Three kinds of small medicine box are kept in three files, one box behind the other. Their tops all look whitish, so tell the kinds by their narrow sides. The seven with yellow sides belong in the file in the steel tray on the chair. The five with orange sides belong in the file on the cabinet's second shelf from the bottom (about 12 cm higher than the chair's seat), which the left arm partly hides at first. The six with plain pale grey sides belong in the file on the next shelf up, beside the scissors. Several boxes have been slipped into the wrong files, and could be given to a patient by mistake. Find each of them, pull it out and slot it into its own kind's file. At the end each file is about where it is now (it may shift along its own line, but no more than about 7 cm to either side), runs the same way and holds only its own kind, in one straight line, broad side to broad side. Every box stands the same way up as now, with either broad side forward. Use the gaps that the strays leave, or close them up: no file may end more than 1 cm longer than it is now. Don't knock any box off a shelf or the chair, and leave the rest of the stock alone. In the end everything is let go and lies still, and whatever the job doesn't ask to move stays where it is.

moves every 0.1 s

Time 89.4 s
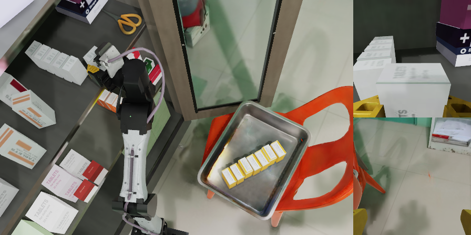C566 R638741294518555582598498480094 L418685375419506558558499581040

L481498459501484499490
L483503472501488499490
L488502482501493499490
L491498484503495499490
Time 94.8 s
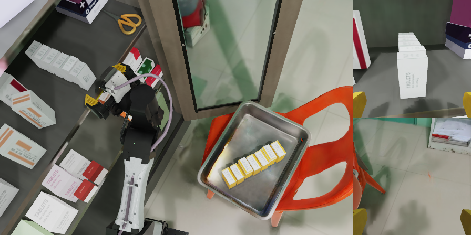C566 R638741294518555582598498480094 L424684358419505558558497581093

L508502506
L507502506
L507503506498502501500
L507503506498502501500
L507502506498502501500
L507502506498502501500
L507502506498502501500
L507502506498502501500
L507503506498502501500
L506502506
L505502505
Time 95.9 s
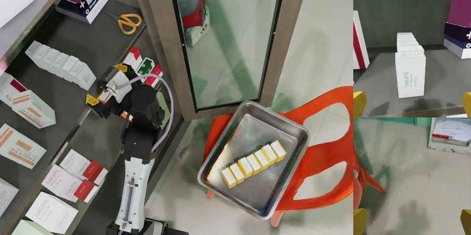C566 R638741294518555582598498480094 L425684358419505559559497581093

L504502505
L504502505
L503502505
L503502505
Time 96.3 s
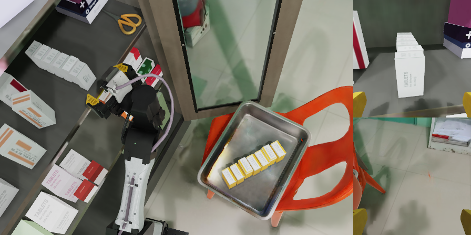C566 R638741294518555582598498480094 L425684358420505559559497581093

L503502505
L503502505
L503502505
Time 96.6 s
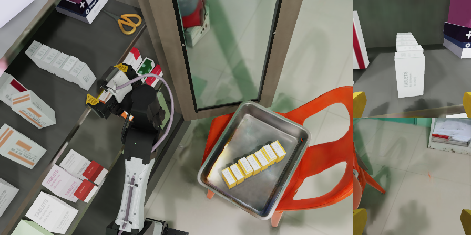C566 R638741294518555582598498480094 L425684358420505559559497581093

done
